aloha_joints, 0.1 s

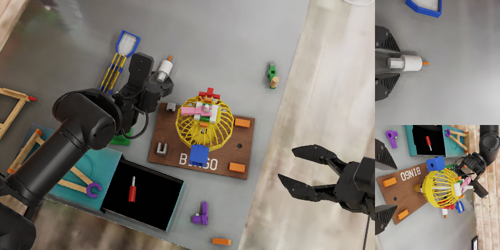R joints -86 -107 102 -145 -66 18 18, 352 -181 180, 44 69 -57, 84 -54 0, 61. L joints -55 37 -60 -85 74 44 25, 638 114 24, 65 -22 -73, -38 -92 -5, 36. Camera 154 42 1013, 33 0 -94, -1 -100 0
[-0.959, 0.654, -1.055, -1.480, 1.289, 0.770, 0.429, 0.33, -1.499, -1.866, 1.787, -2.526, -1.157, 0.319, 0.321, 0.56]

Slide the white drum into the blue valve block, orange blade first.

[-0.961, 0.653, -1.057, -1.479, 1.287, 0.770, 0.429, 0.29, -1.499, -1.866, 1.787, -2.526, -1.157, 0.319, 0.321, 0.57]
